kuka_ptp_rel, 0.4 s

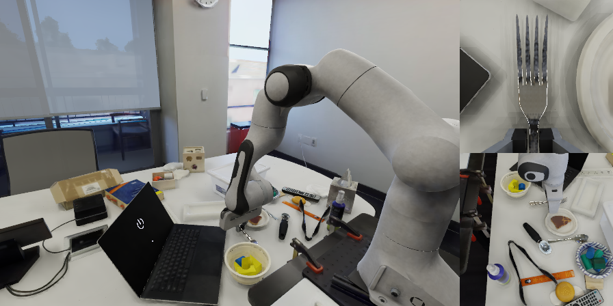R joints 5 58 0 -118 8 175 42, 507 32 28, -1 1 -100, -1 -100 -1, 9. Camera -84 572 651, 74 -58 -34, -61 -79 3

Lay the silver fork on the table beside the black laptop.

PTP_REL {A1 -0.06, A2 1.54, A3 0.08, A4 1.13, A5 0.00, A6 0.41, A7 -0.01}
GRIP(5.2)
